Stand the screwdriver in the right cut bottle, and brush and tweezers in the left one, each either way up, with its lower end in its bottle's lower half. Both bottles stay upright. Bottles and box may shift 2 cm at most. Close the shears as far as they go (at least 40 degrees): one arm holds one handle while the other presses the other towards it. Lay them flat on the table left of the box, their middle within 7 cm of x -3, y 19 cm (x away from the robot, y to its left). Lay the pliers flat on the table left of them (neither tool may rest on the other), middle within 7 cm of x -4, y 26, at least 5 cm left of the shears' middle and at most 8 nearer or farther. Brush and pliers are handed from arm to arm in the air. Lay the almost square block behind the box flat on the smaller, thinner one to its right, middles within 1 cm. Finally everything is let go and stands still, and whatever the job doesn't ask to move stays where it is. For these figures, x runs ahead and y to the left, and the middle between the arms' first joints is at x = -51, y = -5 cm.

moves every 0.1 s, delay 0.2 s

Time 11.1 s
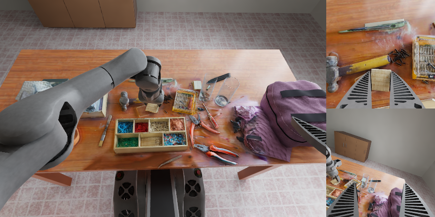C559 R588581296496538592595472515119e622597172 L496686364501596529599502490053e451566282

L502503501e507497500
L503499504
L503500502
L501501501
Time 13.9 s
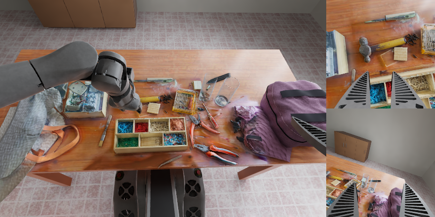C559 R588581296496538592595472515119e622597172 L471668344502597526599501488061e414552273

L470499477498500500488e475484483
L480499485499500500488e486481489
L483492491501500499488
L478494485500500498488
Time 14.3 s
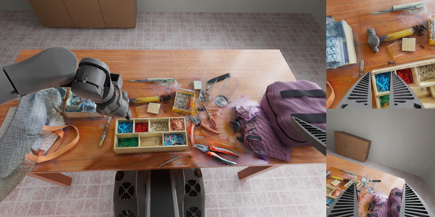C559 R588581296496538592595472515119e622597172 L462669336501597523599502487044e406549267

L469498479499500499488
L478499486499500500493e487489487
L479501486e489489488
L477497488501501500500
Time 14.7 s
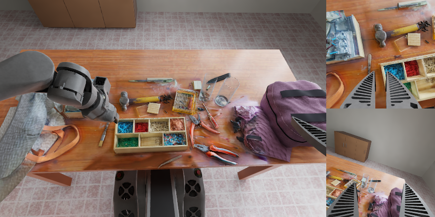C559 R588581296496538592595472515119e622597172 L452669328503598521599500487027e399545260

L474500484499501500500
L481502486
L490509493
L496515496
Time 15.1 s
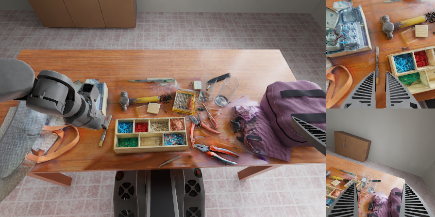C559 R588581296496538592595472515119e622597172 L444669324503598521599501485027e395544255

L498518496
L498515498
L498512499
L499509499
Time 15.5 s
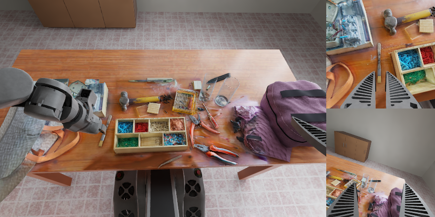C559 R588581296496538592595472515119e622597172 L442675322503598521599501484027e394545254

L499507500
L499506500e502497502
L499506500e502497502
L501501506
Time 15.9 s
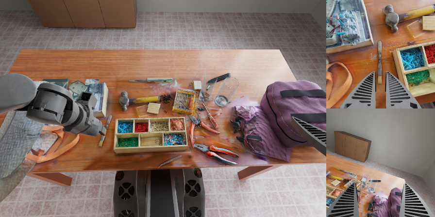C559 R588581296496538592595472515119e622597172 L441679320503598519599500485027e394547255

L501503504
L500504501
L500503500
hold
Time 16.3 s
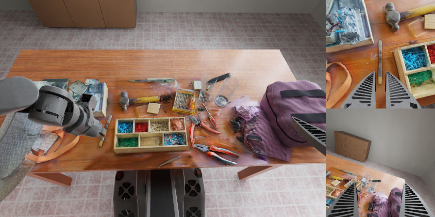C559 R588581296496538592595472515119e622597172 L441679322503598520599501485027e395546255

hold
hold
hold
hold
R499499501e500500501
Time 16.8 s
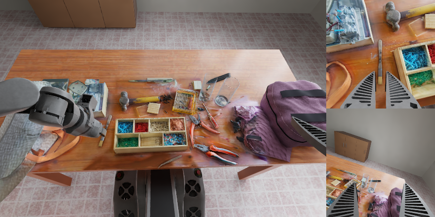C559 R588581296496538592595472515119e622597172 L441680322503598521599500485027e395547255

R497497504501499502500e500502503
R493493508502497504500e500505506
R490488513504496505500e500507509
R487484517505495506500e500509512
R484480519506493508500e500511516
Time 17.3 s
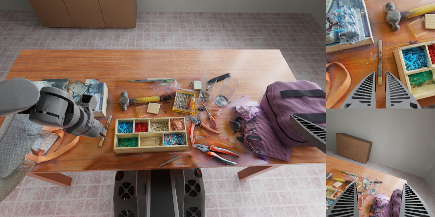C559 R586579299492536593595476518119e623598174 L441680322503598521599500485027e395547255

R482476522507492509500e500512519
R480474524508492509500e500513521
R478472526508491510500e499513523
R477471527509490510500e499513525
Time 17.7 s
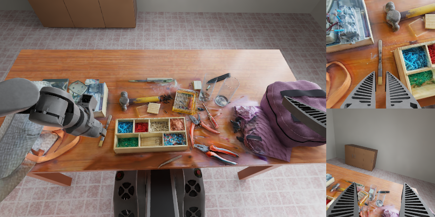C559 R578572307478527594595486526119e622603181 L441680322503598521599500485027e395547255

R476470527509489509500e498513527
R474471527509488508500e498512529
R473473528509488507500e498511530
R470476527509487506500e497510530
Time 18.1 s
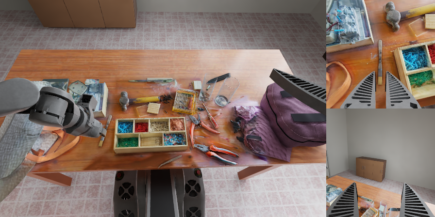C559 R568562318461514591591495540119e621607191 L441680322503598521599500485027e395547255

R468480526508487504500e497509531
R465486525508486502500e497507531
R462492523508486500500e496506530
R458499520507486499500e495505529
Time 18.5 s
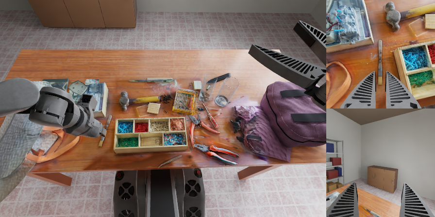C559 R554558328443503582582496557119e619611202 L441680322503598521599500485027e395547255

R455507517507485496500e496503529
R453515514506484493500e496502528
R451524509505484491500e497500527
R451533504505484489500e497499525
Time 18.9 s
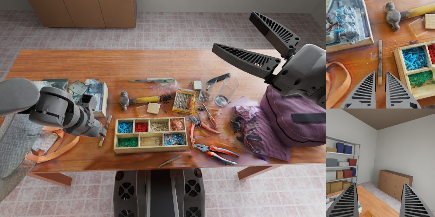C559 R534564334427501568567487573119e617613213 L441680322503598521599500485027e395547255

R452543499505484487500e497499522
R455552494504483485500e498497521
R459560489503483484500e499496520
R467566485502483482500e500495518
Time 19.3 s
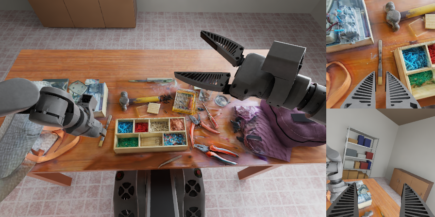C559 R513584332413513548544473586119e615613222 L441680322503598521599500485027e395547255

R474572479501483481500e500495517
R483574477501483481500e501494515
R492577474500483480500e502494513
R502576472500484480500e502493512
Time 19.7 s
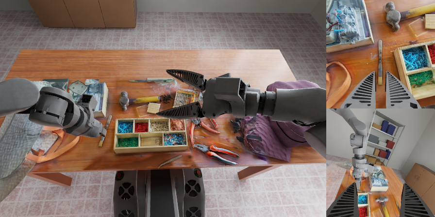C559 R502616322410536526513465593119e615612228 L441680322503598521599500485027e395547255

R509572471499485481500e503493510
R516569471499485481500e503494509
R523562474499486482500e502494508
R526554476498488484500e503494506
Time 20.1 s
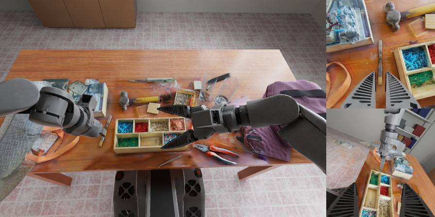C559 R505649309421561506482467593119e616610231 L441680322503598521599500485027e395547255

R526547478498490486500e503495505
R525538482499492488500e503496503
R522530485499493490500e502496503
R517521488499495493500e501497503
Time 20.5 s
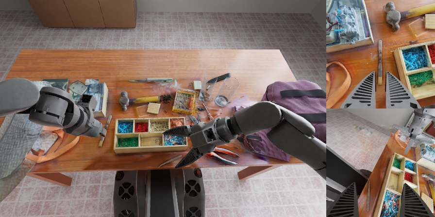C559 R515669299435575493462475589119e616608233 L441680322503598521599500485027e395547255

R511511495499497496500e501498502
R505505498e500499502
hold
hold
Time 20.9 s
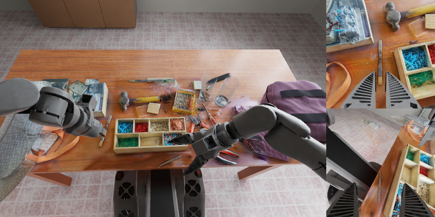C559 R520675297440580489457479588119e617607234 L441680322503598521599500485027e395547255

hold
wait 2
R500501500503501494460
R500501500505503489460
R500499500506504487460
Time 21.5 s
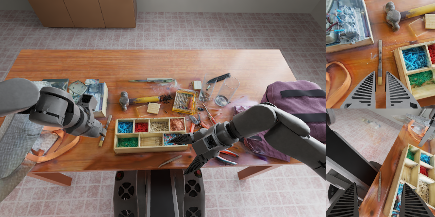C559 R520676297443582491456479587100e617607234 L441680322503598521599500485027e395547255

R500500500506505486460e504488513
R498504502503503490460e501489517
R501503513503502493473
R500506511501502495488
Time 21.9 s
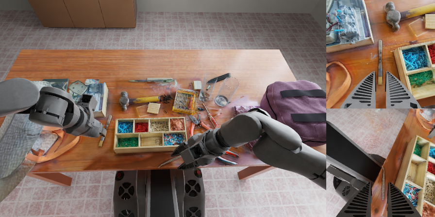C559 R520678295458591498456482588027e616606237 L441680322503598521599500485027e395547255

R498508505500502496500
R498507504500502496500e498492515
R499507503499501496500e499488517
R501500512501502497500
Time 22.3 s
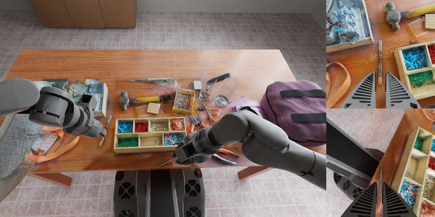C559 R519683295464593498456485589015e614605242 L441680322503598521599500485027e395547255

R499502510501502497500
R499506504500501497500
R499505503e499491512
R500504503500501498500e501487513
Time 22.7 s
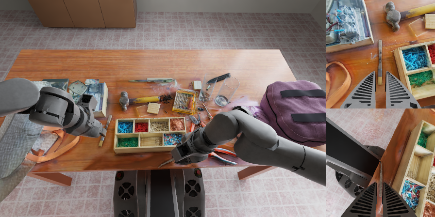C559 R519684298469595499456486589015e613603247 L441680322503598521599500485027e395547255

R502500509501502497500
R500500508
R500503503500501498500
R500504502e499491509
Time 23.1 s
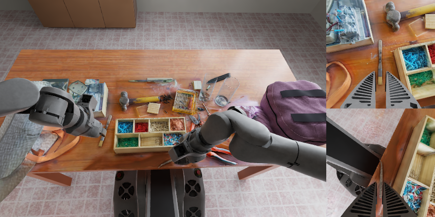C559 R519686299471596499457488589015e612600250 L441680322503598521599500485027e395547255

R499503501e501489509
R501499508
R501501505
R500503501
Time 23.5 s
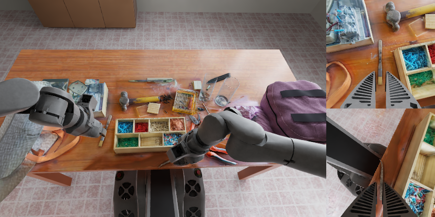C559 R519688299473596499456488589015e611599253 L441680322503598521599500485027e395547255

R500503501e501493504
R500503500e502492505
R500499505
R500500503
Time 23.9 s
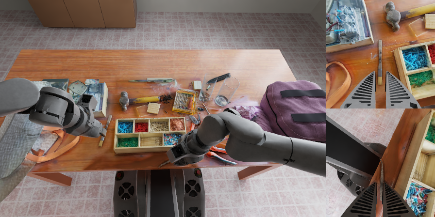C559 R519689298473596499457489589015e611598253 L441680322503598521599500485027e395547255

R499501500
R499502500
R499502500
R499502500e501494504
R499502499e501494504
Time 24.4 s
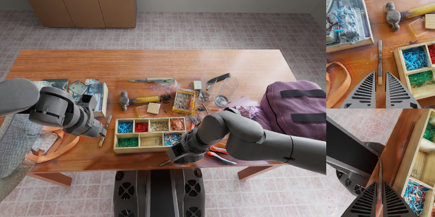C559 R519690299473596500457488589015e612596254 L441680322503598521599500485027e395547255

hold
R499502499
R499502499
R499502499
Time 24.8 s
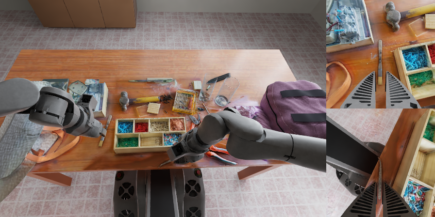C559 R519690299473596499457488589015e612595255 L441680322503598521599500485027e395547255

R499502499
R499502499
R499502499
R499502499
R499502499
R499502499
R499502499
R499502499
R499502499500500500495
R499502499500500500495
R499501499500500500495
R500500500500501500495
R500499500500501500495
R501500500500501500495
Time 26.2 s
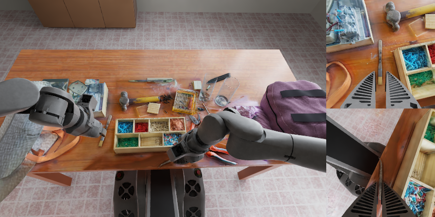C559 R519690299473596499456489589006e612595255 L441680322503598521599500485027e395547255

R501500501500501500495
hold
hold
hold
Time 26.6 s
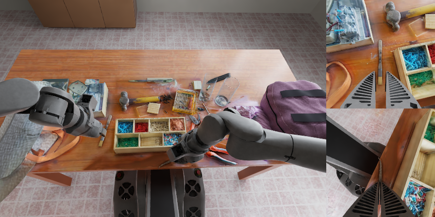C559 R519690299473596499457489590003e612595255 L441680322503598521599500485027e395547255

R500500500500500500507
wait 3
R500494500
R500488500
R500484500
R500483501501500499500
R500483500
R499482501502499499500e503486506
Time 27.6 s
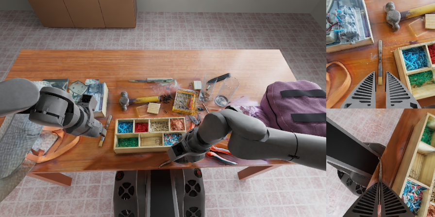C559 R519685298474597499457489589003e613593256 L441680322503598521599500485027e395547255

R500482502e504485507
R500484503
R501485500503499498500
R501486496503498497500
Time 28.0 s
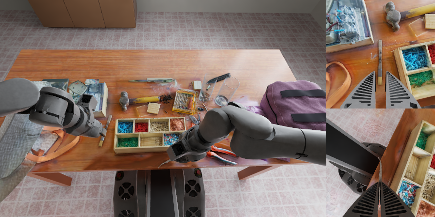C559 R519679299474597501456487589003e613589258 L441680322503598521599500485027e395547255

R500486495503497496500
R500485496504497496500e499483511
R499484496504497497500e499481512
R499481500505497497500
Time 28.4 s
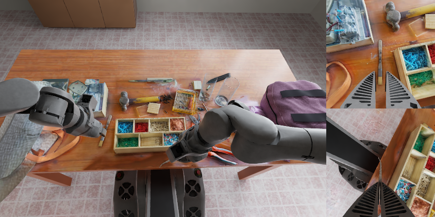C559 R520674296479598504453487587003e613586260 L441680322503598521599500485027e395547255

R499484499504497497500
R500486496504497496500
R500486496504497496500e494481514
R499485495504497496500e492477516
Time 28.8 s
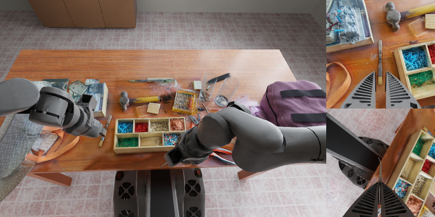C559 R520668295483598509449483584003e612580264 L441680322503598521599500485027e395547255

R499482499506497496500
R499483498506496496500
R499484496505496496500
R499490498503498497500e491482512
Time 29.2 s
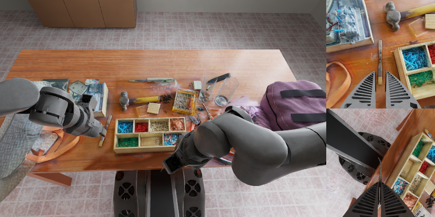C559 R520662293488598515445481581003e609573269 L441680322503598521599500485027e395547255

R499496499e495487507
R499497502
hold
hold
